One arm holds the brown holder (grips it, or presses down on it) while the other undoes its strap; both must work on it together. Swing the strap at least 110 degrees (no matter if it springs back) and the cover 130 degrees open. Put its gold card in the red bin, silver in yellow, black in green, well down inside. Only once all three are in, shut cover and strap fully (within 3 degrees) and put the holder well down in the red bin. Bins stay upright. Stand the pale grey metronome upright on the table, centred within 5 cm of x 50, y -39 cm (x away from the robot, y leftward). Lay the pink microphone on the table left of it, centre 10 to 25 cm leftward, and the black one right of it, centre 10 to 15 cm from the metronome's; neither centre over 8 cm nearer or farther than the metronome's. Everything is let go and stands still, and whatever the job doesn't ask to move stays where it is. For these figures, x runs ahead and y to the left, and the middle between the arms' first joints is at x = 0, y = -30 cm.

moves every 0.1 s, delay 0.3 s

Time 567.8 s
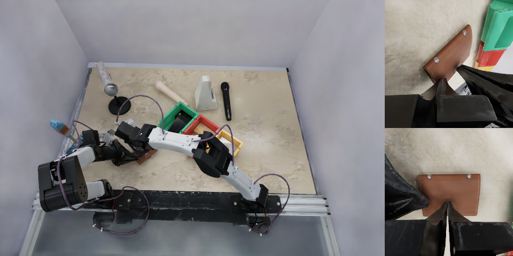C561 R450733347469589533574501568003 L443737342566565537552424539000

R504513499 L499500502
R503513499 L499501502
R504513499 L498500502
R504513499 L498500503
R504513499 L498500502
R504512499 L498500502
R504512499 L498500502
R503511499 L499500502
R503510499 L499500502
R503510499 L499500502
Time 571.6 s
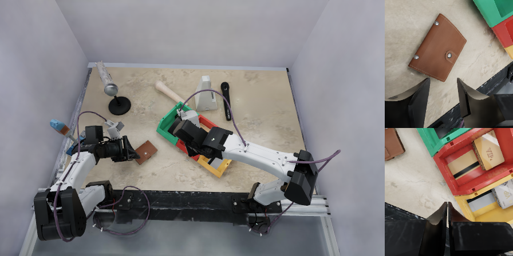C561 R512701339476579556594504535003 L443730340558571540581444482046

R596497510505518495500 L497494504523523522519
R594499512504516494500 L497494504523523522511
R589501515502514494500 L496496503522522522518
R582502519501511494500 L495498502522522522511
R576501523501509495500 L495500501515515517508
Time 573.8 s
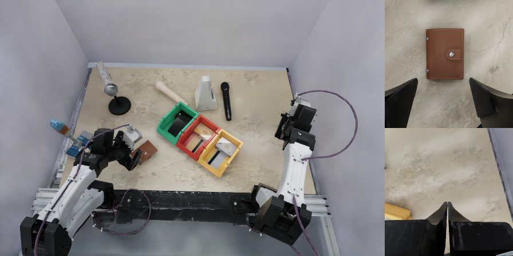C561 R597700356522573565594503465003 L444727342549572549571500429086

R499493504502498499500
hold
L501499501
L501499502
L501499502
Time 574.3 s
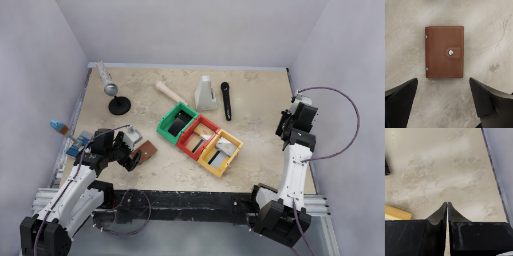C561 R597696358522568570595502468003 L443728341548573548570500429086

L500499502
L500499502
R500503499 L500499502
R500503499 L500499502
R500502499 L500499502
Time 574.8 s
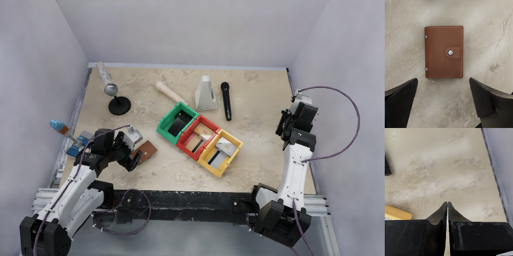C561 R597695358522568570595502469003 L444728341548573548570500429086

R500502499 L500498502
R500502499 L500503502
R500502499 L501508503
R500502499 L501513503
R500502499 L501516503
L501515504
L501512505
L501507505
L501506505
L501507504
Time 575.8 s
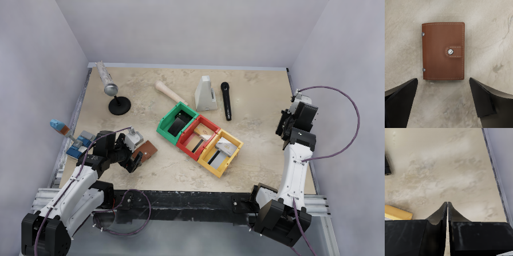C561 R597695358521568570595502469003 L444733341548573548570500429086

L501508503
L501508503
L501509503
L501508503
L501506502
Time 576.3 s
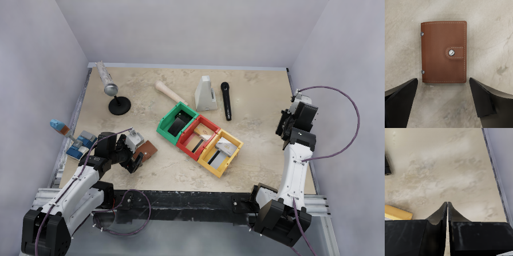C561 R597695358521568570595502469003 L444735342549573548570500429086

L501502503
L501501503
L501501502
hold
hold
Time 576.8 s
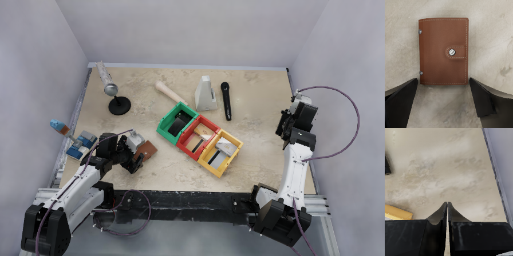C561 R597696358521568570595502469003 L444737342548573548570500429086

hold
hold
hold
hold
hold
hold
